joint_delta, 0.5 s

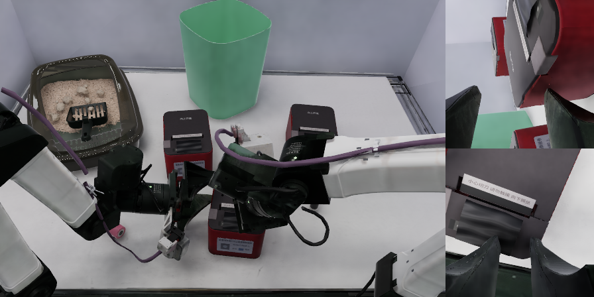R joints 71 77 53 -46 29 53, 142 -71 113, 56 12 -82, 22 -97 2, 30. L joints -41 91 16 58 44 96, 214 5 110, 9 -97 -22, -13 21 -97, 59. Camera -243 3 699, 69 -2 -72, -1 -100 2

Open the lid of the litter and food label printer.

R499522480482477500499 L480501495509491496501
